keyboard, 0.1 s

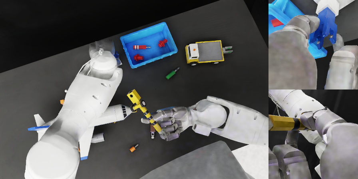R 50 751 66, -60 -78 -20, 72 -63 30, 11, tips -38 -89 191, -36 -107 192, -19 -80 96, 0 -82 92, 20 -87 81. L -79 929 322, 12 99 4, -47 2 88, 29, tips -44 81 196, -41 117 196, -17 78 100, 1 80 93, 21 83 84. Camera 998, 0 98 20, 100 0 0

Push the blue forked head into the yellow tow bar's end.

R> x11 L> f2 z3
